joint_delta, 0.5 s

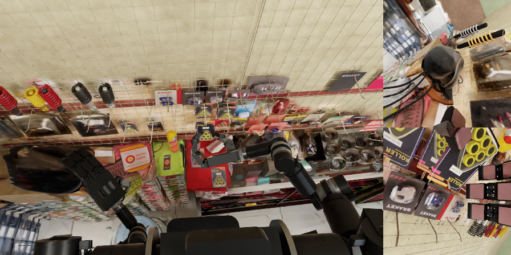R joints 141 -81 -125 -94 -92 -73 33, 498 -19 363, 58 37 -73, 0 89 45, 43, tips -28 91 160, -18 149 175, -37 154 137, -35 173 111. L joints 82 73 140 109 100 -84 125, 358 482 294, 94 1 -35, -11 -94 -33, 122, tips -34 -91 164, 69 -223 214, 64 -249 188, 62 -267 155. Camera 50 59 1447, 41 -1 -91, -5 -100 -1

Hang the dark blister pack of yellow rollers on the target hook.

R501501485532494522428499t501500500i500500500m500500500r500500500 Lt500500500i500500500m499500500r500500500
